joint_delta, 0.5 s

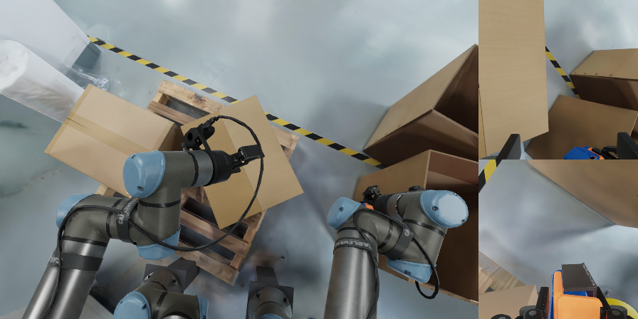R joints -111 -95 -118 -57 92 49, 390 -482 524, 0 1 -100, -94 -35 0, 42. L joints -90 -78 -118 -54 56 -36, 463 -81 727, 33 -55 -77, 39 -66 64, 88. Camera 335 -105 1322, 21 9 -97, 13 -99 -6

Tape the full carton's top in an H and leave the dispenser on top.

R597401671294684440460
